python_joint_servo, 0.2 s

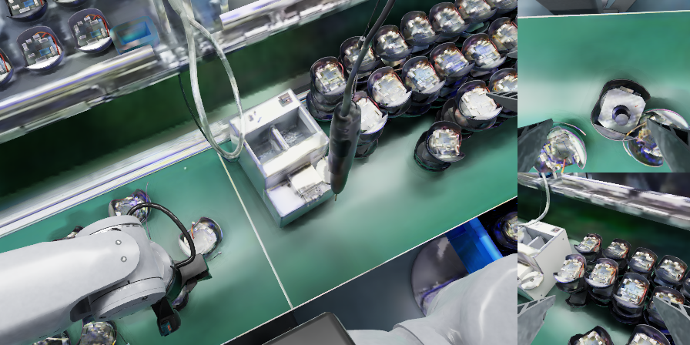R joints -5 40 -4 -99 61 10 63, 253 -494 281, 69 41 -59, 50 -86 -1, 82. L joints -1 -45 28 -134 17 0 -66, 216 82 91, -2 -7 -100, 3 100 -7, 82. Camera 94 -15 802, 32 -15 -94, -43 -90 0
right.servo_j([-0.095, 0.703, -0.065, -1.727, 1.067, 0.170, 1.099])
right.gripper.move(0.082)
left.servo_j([-0.025, -0.782, 0.482, -2.344, 0.304, -0.003, -1.154])
left.gripper.move(0.082)

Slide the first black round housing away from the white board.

left.servo_j([-0.138, -0.950, 0.619, -2.316, 0.280, -0.022, -0.993])
left.gripper.move(0.083)
